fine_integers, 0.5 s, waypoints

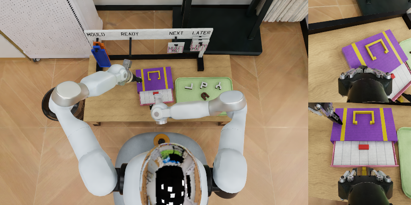R 431 27 245, 41 5 -91, 11 -99 -1, 33. L 586 123 271, 24 -37 -90, -36 -89 27, 0. Camera 32 32 1584, 29 1 -96, 0 -100 -1
43063,2662,24544,-30338,-1646,-6572,3315,58558,12348,27056,27342,-4540,4389,0

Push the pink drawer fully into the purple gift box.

48878,2957,24844,-30354,-1512,-6758,3238,58029,12820,26265,27487,-4580,4229,0
